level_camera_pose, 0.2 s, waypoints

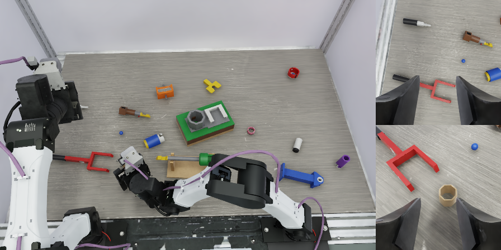R -213 909 380, -64 22 73, 76 5 65, 47. L -334 680 462, -12 57 81, 99 1 14, 47. Camera 959, -1 86 51, 100 1 0
R447727345436522573576505565047 L416670366488557581599501514047

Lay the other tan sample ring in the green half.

R447732348437526573576502565047 L416670365488558581599501514047
